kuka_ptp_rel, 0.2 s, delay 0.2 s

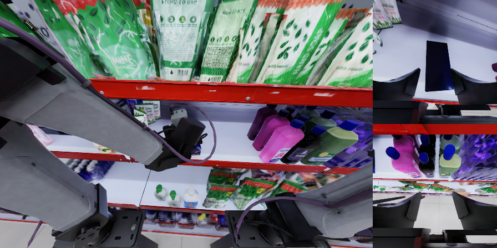R joints -94 94 87 -88 -56 -96, 103 -513 213, 83 0 -56, -1 -100 -1, 87. L joints -56 91 30 31 -51 -37, 297 3 79, 95 -1 -30, 6 -97 22, 87. Camera -55 4 417, 79 -1 -61, 0 -100 1

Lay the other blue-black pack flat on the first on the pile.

L: PTP_REL {A1 -0.64, A2 2.33, A3 1.12, A4 -0.80, A5 -0.66, A6 -0.53}
L: GRIP(86.7)
